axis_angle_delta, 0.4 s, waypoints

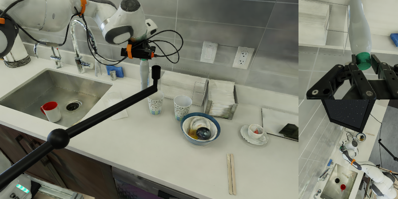R 684 -336 241, 50 4 -87, -8 100 0, 30. Camera -161 -637 722, 72 23 -65, 30 -95 -1

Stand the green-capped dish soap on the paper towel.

position: -11.4 10.2 0.4; rotation: 0.00 0.03 -1.00 13.1; gripper: 0.1
